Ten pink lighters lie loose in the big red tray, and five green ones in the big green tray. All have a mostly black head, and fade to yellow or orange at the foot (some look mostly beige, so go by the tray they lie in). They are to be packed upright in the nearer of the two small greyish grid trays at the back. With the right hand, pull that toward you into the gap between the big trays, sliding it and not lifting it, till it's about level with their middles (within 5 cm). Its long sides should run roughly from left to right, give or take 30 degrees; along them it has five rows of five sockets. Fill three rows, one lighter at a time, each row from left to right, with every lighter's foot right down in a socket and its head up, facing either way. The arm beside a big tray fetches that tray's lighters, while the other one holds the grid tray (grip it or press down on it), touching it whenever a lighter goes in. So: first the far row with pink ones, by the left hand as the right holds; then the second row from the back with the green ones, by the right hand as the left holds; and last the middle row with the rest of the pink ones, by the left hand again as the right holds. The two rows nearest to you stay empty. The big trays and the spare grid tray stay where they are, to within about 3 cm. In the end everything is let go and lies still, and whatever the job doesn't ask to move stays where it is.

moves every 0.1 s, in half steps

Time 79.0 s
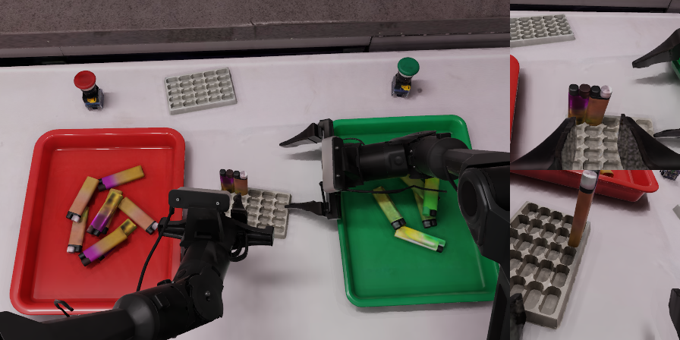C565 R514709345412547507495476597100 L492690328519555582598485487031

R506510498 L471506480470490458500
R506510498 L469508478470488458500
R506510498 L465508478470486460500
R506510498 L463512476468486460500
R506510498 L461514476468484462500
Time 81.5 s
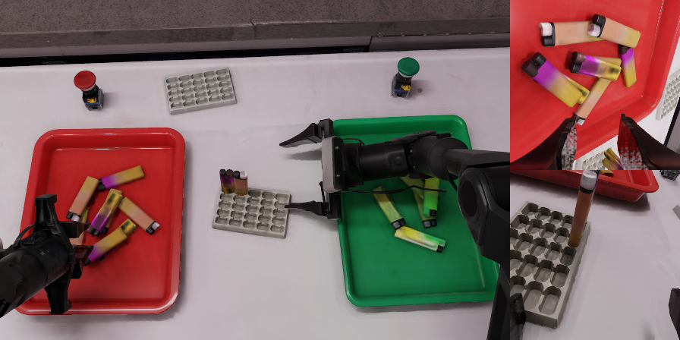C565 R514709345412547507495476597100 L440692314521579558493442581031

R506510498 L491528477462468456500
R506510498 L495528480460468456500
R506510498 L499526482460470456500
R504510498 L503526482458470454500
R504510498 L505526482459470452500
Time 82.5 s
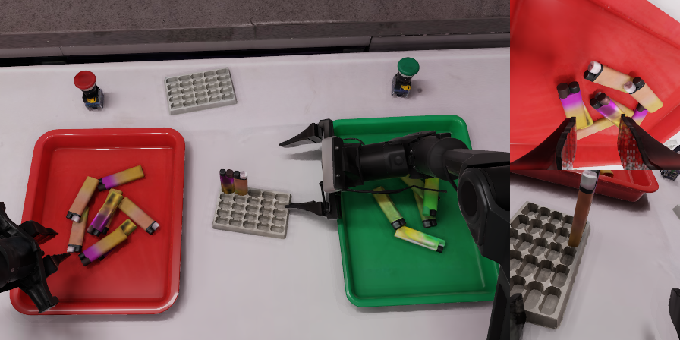C565 R514709345412547507495476597100 L430696311526587542448476582031

R506510498 L529522486468488462500
R506510498 L529524488466488460500
R506510498 L531520486470490462500
R504510498 L535514486476494467500
R506510498 L537508486482498471500
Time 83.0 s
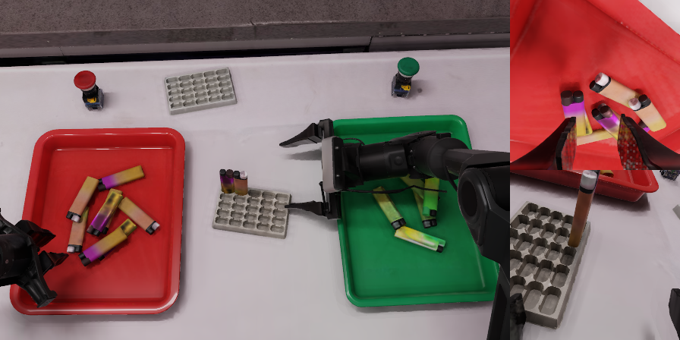C565 R514709345412547507495476597100 L429699311530589535441488580031

R506510498 L539506486485500473500
R506510498 L539506486485500473500
R504510498 L539506486485500475500
R504510498 L535502488487500477500
R504510498 L529498490491502481500
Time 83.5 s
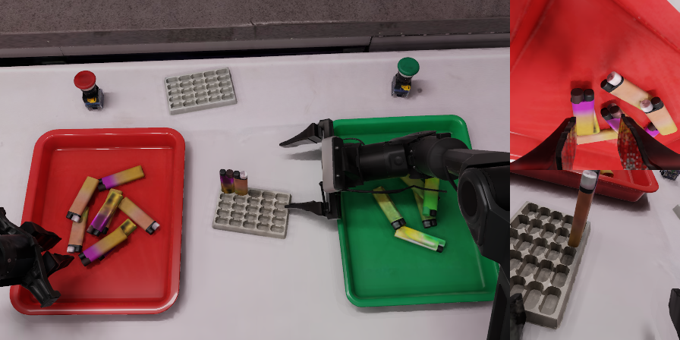C565 R514709345412547507495476597100 L431700310536588531440496580031

R506510498 L523498491495502488500
R506510498 L514498493496502492500
R506510498 L506500496
R506510498 L504500496
R504510498
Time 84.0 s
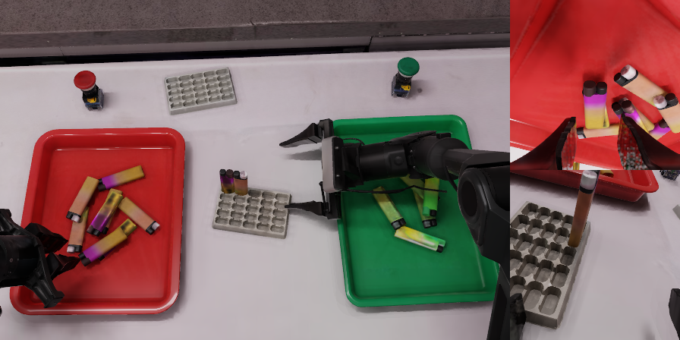C565 R514709345412547507495476597100 L433700309540587529440501580031

R504510498
R506510498
R506510498 L498496500505510512500
R506510498 L498494500511522525500
R506510498 L496494500516530535500
R506510498 L492494502518534541500
R506510498 L490494503520536541500
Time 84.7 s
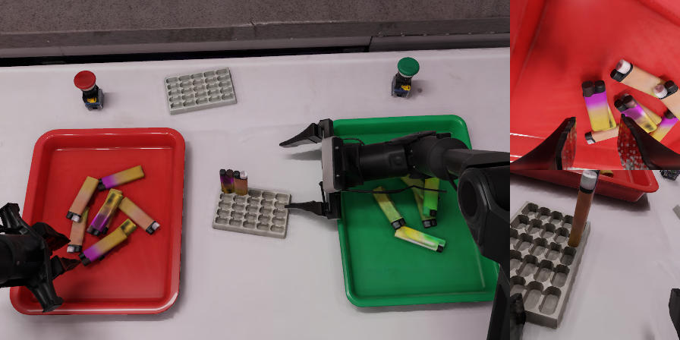C565 R514709345412547507495476597100 L434699309534590529451490587031

R506510498 L488496501518536541500
R504510498 L488498501520536543500
R506510498 L486498503522536543500
R506510498 L486498505524536543500
R506510498 L483496509524536543500
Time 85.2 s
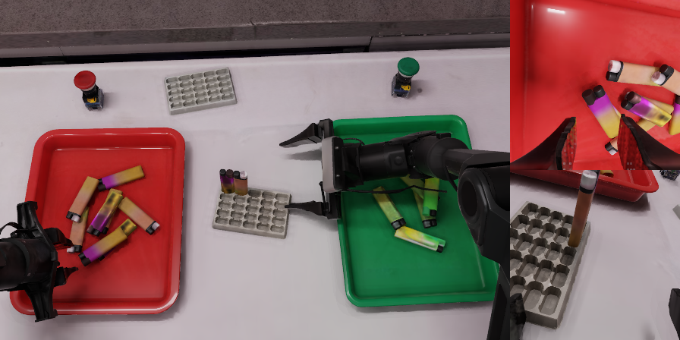C565 R514709345412547507495476597100 L434699307519593531482473594031

R506510498 L483494509524536543500
R506510498 L483492511526538541500
R506510498 L483490513528538542500
R506510498 L483490517530538542500
R506510498 L483488519532540542500
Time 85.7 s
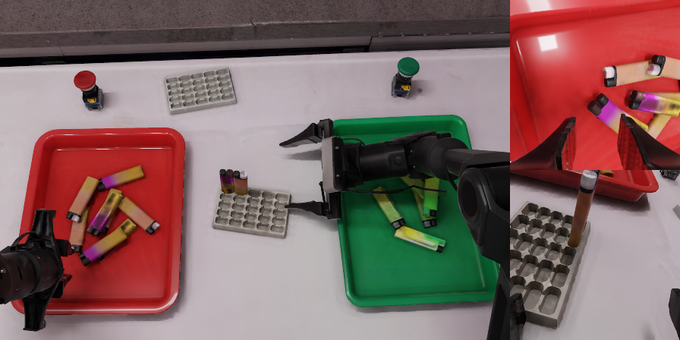C565 R514709345412547507495476597100 L433699306508593535509464593030

R506510498 L485486521532540540500
R506510498 L487484523534542538500
R506510498 L489482523534544538500
R506510498 L491480526534546538500
R506510498 L493480526536548538500
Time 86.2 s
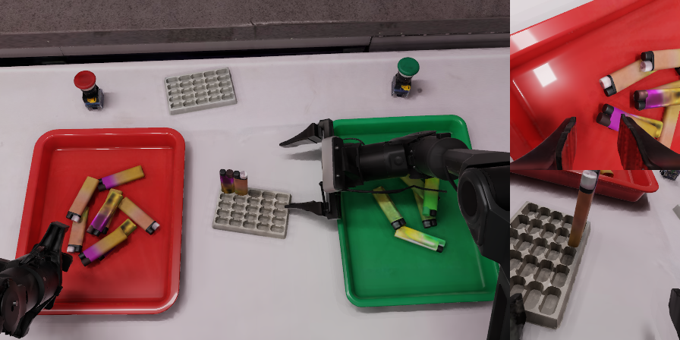C565 R514709345412547507495476597100 L430700304498589546542459581030

R506510498 L495478526536548538500
R506510498 L497478526538550536500
R506510498 L498476528538550536500
R506510498 L502474528538550534500
R506510498 L502474528536550536500
